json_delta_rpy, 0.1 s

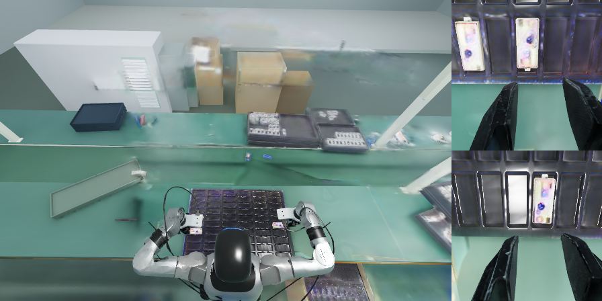R 226 -273 101, 0 19 -98, 100 4 0, 34. L 181 209 92, 0 -19 -98, -100 -2 1, 34. Camera -100 32 1033, 64 1 -77, 3 -100 1

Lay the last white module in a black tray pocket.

{"done": true}
